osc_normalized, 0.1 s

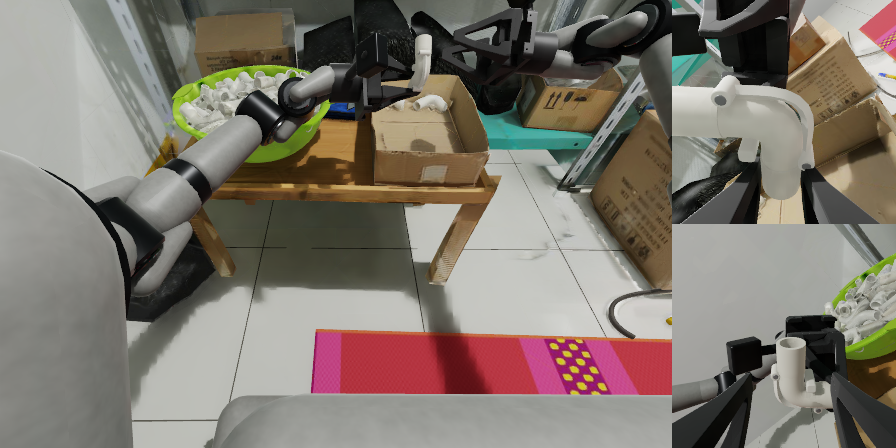R 602 -117 230, 7 100 6, 71 -1 -70, 50. L 603 -63 172, 14 -99 -7, -71 -5 -71, 24. Base. Camera 66 59 399, 70 0 -72, 0 -100 0

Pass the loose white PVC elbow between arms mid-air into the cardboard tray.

[0.001, 0.047, 0.001, 0.003, -0.007, 0.005, -0.02, 0.000, 0.000, 0.000, 0.000, 0.000, 0.000, 0.70, 0.000, 0.000, 0.000]
